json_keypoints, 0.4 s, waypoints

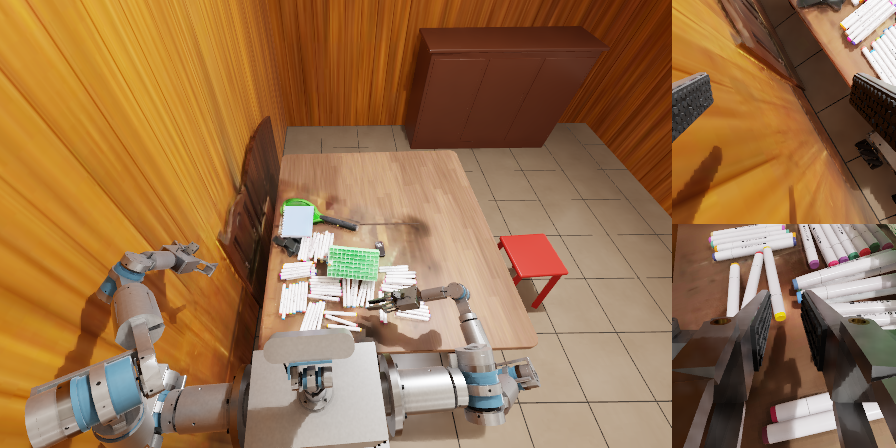R 403 -217 94, 16 80 -59, 94 -30 -15, 22. L 456 370 459, 56 -2 -83, -51 -79 -32, 93. Camera -125 -38 1325, 62 -4 -78, -7 -100 -1
{"right": {"points": [384.2, -312.4, 163.9, 383.2, -210.7, 96.9, 422.7, -223.2, 90.4]}, "left": {"points": [388.8, 372.8, 558.8, 426.8, 325.4, 440.9, 484.8, 414.9, 477.5]}}

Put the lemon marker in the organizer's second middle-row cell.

{"right": {"points": [379.6, -313.4, 120.3, 371.2, -213.0, 51.8, 413.5, -218.4, 51.9]}, "left": {"points": [387.6, 371.8, 556.6, 425.5, 324.4, 438.7, 483.6, 413.8, 475.3]}}
